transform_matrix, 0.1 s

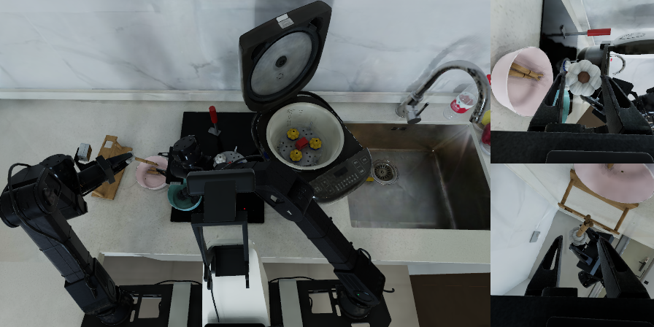R 350 207 359, 38 79 -48, -89 17 -42, 40. L 369 309 355, 60 -75 -26, 4 -30 95, 39. Camera 20 -43 1116, 39 0 -92, -3 -100 -1
right matrix: 0.252 -0.889 0.383 0.350 -0.587 0.175 0.791 0.207 -0.770 -0.424 -0.477 0.359; gripper: 0.040
left matrix: 0.795 0.041 0.605 0.369 0.588 -0.297 -0.752 0.309 0.149 0.954 -0.261 0.355; gripper: 0.039

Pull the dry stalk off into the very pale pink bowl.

right matrix: 0.218 -0.893 0.393 0.347 -0.545 0.223 0.808 0.216 -0.809 -0.390 -0.439 0.361
left matrix: 0.796 0.041 0.604 0.369 0.587 -0.297 -0.753 0.309 0.148 0.954 -0.260 0.355; gripper: 0.000
